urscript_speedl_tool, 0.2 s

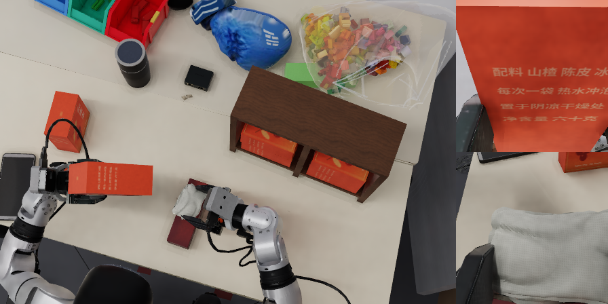R -70 1236 268, -89 33 31, 33 2 94, 55. L -222 1094 277, 78 -62 -14, -2 20 -98, 49. Camera 1392, 0 96 29, 100 0 0

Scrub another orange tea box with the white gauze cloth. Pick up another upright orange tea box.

speedl(in_tool([-0.108, -0.002, 0.051, -0.04, -0.51, -0.04]), a=5) # right
rq_move(204) # right
speedl(in_tool([-0.015, 0.017, -0.017, -0.04, -0.25, -0.04]), a=5) # left
rq_move(235) # left
